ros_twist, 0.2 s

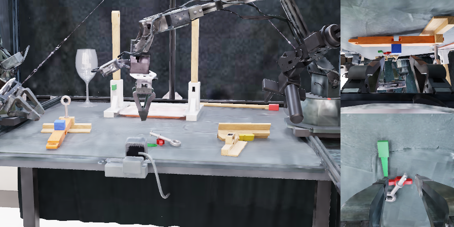R -170 7 76, 0 6 -100, 98 19 1, 34. L -163 283 70, 18 -85 -50, 98 14 12, 47. Camera -1398 -212 321, 97 12 -19, 12 -99 1

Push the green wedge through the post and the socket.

right_twist: {linear: {x: -0.044, y: 0.017, z: -0.028}, angular: {x: -0.14, y: -0.02, z: 0.03}}
right_gripper: {position: 0.034}
left_twist: {linear: {x: 0.000, y: 0.000, z: 0.000}, angular: {x: 0.00, y: 0.00, z: 0.00}}
left_gripper: {position: 0.048}
